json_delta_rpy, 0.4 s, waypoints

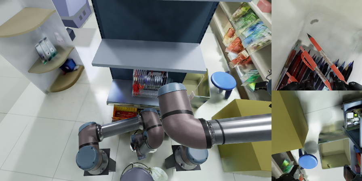R 243 -661 432, 43 -21 -88, 42 91 -1, 87. L 190 -34 -496, -12 14 -98, -95 -32 7, 34. Camera -102 23 998, 57 -1 -82, -4 -100 -2

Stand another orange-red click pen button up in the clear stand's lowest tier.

{"right": {"position": {"x": -0.7, "y": 0.2, "z": 0.1}, "rotation": {"roll": 0.0, "pitch": 0.0, "yaw": -0.1}}, "left": {"position": {"x": -0.2, "y": -0.9, "z": -7.1}, "rotation": {"roll": -0.1, "pitch": 0.0, "yaw": 0.2}, "grip": 0.38}}
